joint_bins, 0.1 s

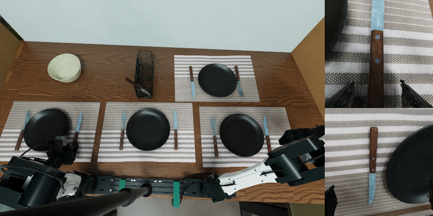R joints -60 122 112 -89 -4 113, 187 -573 145, -2 17 -98, -9 98 17, 85. L joints 74 81 17 -22 47 68, 159 366 24, 71 -13 -69, 0 -98 18, 38. Camera 22 -50 861, 38 0 -92, 3 -100 1

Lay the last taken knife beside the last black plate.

128 128 128 128 128 128 234 128 123 128 128 128 128 104
